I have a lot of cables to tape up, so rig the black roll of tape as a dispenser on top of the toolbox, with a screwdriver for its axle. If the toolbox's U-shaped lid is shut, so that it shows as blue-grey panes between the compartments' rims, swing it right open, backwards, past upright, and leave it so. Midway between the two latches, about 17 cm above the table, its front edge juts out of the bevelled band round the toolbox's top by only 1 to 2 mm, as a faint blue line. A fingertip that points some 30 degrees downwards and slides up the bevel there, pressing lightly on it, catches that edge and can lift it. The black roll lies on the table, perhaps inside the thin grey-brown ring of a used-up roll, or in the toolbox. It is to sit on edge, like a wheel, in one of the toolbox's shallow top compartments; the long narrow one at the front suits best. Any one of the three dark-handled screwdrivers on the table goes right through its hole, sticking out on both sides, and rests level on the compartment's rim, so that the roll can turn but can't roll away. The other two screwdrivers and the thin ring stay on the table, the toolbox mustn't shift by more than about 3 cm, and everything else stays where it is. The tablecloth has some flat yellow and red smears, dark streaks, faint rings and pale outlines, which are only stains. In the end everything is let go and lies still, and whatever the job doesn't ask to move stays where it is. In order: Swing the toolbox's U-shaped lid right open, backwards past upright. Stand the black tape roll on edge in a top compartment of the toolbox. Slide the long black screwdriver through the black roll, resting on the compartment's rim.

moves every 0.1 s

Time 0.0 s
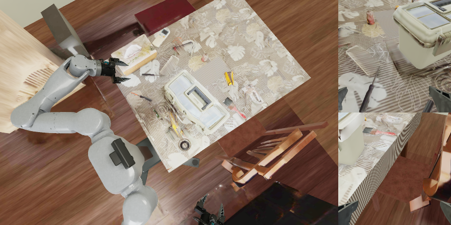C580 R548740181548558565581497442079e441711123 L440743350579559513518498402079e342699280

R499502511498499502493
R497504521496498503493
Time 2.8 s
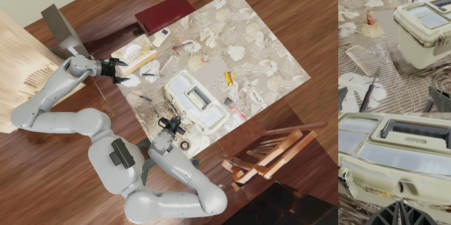C580 R511753288545560566582500443000e536699190 L440743350579559513518498402079e342699280

R509524509508500495500
R511531515511500493500
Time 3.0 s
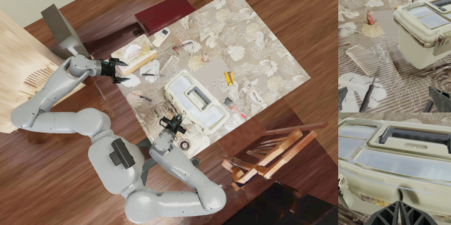C580 R514758291549551571582500443000e536703192 L440743350579559513518498402079e342699280

R511527510505501496500e498513510
R509513509
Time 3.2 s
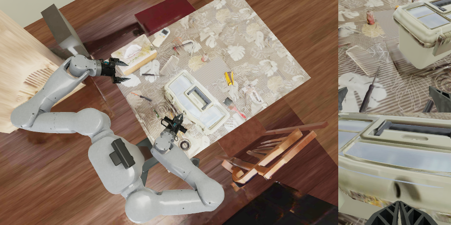C580 R515763292550549572582500443000e535706193 L440743350579559513518498402079e342699280

R509497509
R508492507
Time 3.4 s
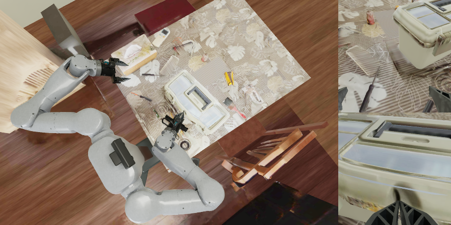C580 R517763294549549572582500443000e535705194 L440743350579559513518498402079e342699280

R507490506
R509488505
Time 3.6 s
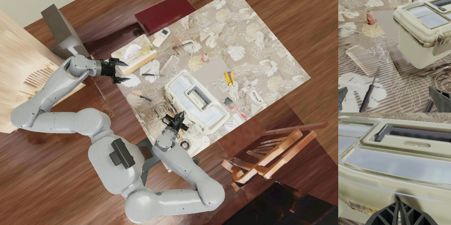C580 R517761295549549572583500444000e535704194 L440743350579559513518498402079e342699280

R509483505504501497500
R509479504507502495500
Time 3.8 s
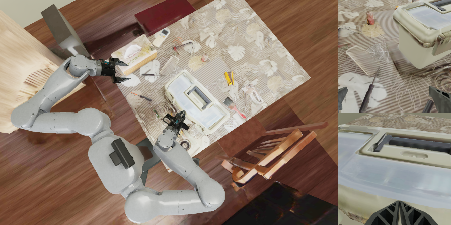C580 R519757296551545573582500443000e536703193 L440743350579559513518498402079e342699280

R509474505507503495500
R508470507506503496500
